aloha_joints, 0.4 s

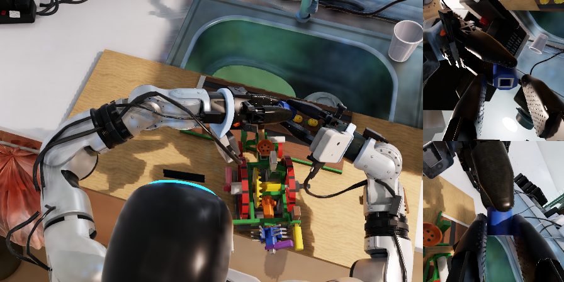R joints -31 -47 10 16 30 -33 57, 333 -109 203, 40 92 3, 64 -30 71, 25. L joints -81 42 -56 4 63 -33 -8, 332 -92 212, 35 -88 -32, 74 46 -49, 38. Camera -90 -50 860, 47 8 -88, 16 -99 0
[-1.419, 0.737, -0.983, 0.064, 1.094, -0.579, -0.143, 0.48, -0.533, -0.823, 0.175, 0.288, 0.531, -0.574, 1.000, 0.32]

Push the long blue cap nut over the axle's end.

[-1.397, 0.972, -1.002, 0.114, 1.218, -0.889, 0.358, 0.49, -0.448, -0.925, 0.142, 0.339, 0.503, -0.682, 1.102, 0.00]
